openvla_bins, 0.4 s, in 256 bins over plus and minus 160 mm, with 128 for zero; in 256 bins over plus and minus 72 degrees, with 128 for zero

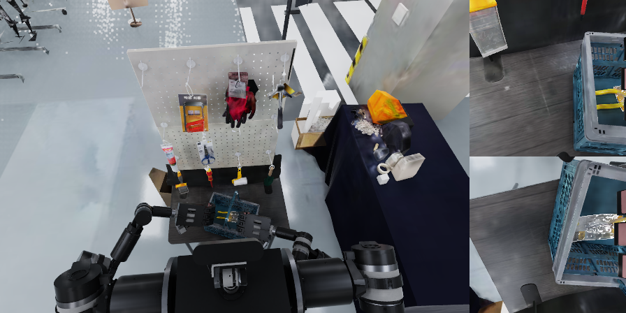R 109 403 1356, -44 75 50, -35 -65 67, 73, tips -28 90 162, -12 166 190, -17 190 167, -15 209 139. L -218 341 1392, 20 84 50, -66 50 -56, 84, tips -27 -96 160, -3 -183 189, -10 -206 165, -10 -225 135. Camera 1571, -1 -56 -83

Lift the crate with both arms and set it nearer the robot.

122 131 129 125 132 125 159 128 128 128 128 128 128 128 128 128 128 128 128 133 128 130 125 128 131 173 128 128 128 128 128 128 128 128 128 128 128 128
